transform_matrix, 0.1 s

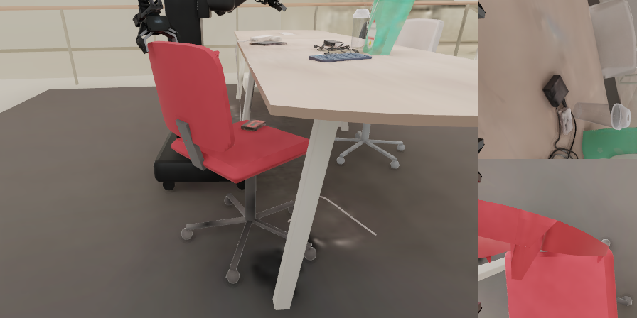R -223 -735 70, 21 -22 -95, 80 60 4, 107. L 360 431 204, 75 -31 -58, -39 -92 -1, 107. Camera 17 -1898 202, 1 91 -41, 100 -2 -1
right matrix: -0.563 0.799 0.212 -0.223 0.768 0.601 -0.222 -0.735 -0.304 0.038 -0.952 0.070; gripper: 0.107
left matrix: 0.532 -0.387 0.754 0.360 -0.235 -0.922 -0.307 0.431 0.814 -0.014 -0.581 0.204; gripper: 0.107

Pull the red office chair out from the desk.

right matrix: -0.564 0.798 0.212 -0.222 0.768 0.601 -0.222 -0.735 -0.304 0.038 -0.952 0.070
